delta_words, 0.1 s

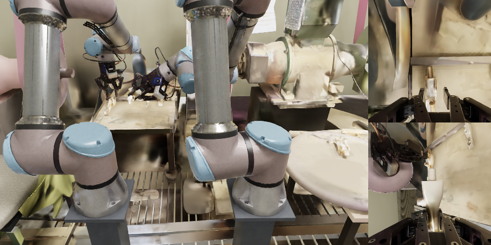R -221 428 1023, -81 58 8, 58 81 -6, 23. L -369 501 1219, 2 100 -1, 100 -2 -2, 40. Camera 565, 0 48 88, 100 1 0

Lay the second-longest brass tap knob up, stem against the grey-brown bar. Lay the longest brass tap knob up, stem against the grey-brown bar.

R left 18 down 4 away 5 ccw 1 tipleft 2 close 23 L right 43 up 65 near 60 cw 1 tipright 13 open 14
